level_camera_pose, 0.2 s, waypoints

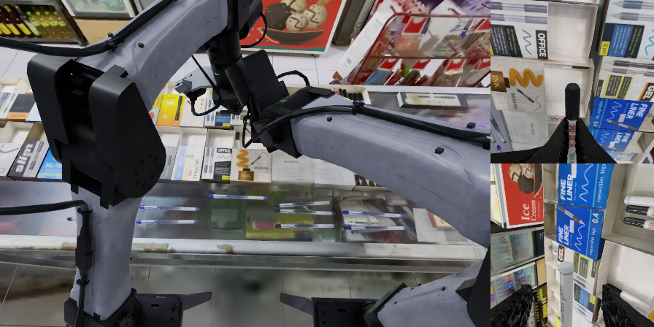R 50 431 345, 7 72 69, 0 70 -72, 57. L -19 427 350, 10 99 -2, -2 3 100, 8. Camera 558, 0 89 45, 100 0 0
R513608336507572569500570428057 L495607338510599498498503600008

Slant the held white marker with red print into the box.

R513608336508571570501570429056 L495607338510599498498502600001
